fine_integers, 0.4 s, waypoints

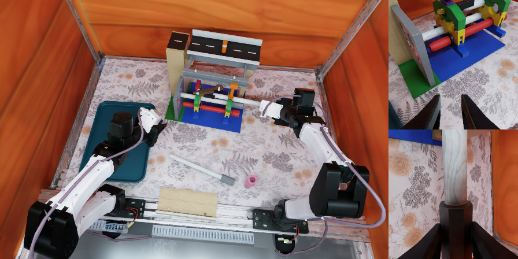R 415 -280 146, 70 16 -70, 71 -11 69, 28. L 285 160 170, 67 -61 -42, -67 -74 0, 22. Camera -135 19 940, 47 2 -88, 8 -100 2
41521,-28043,14563,18588,17794,9361,2780,28474,16029,17026,22089,-8490,14068,2150

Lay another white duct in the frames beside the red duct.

42103,-26576,15749,18269,17570,9257,0,28475,16028,17037,22076,-8501,14075,2192
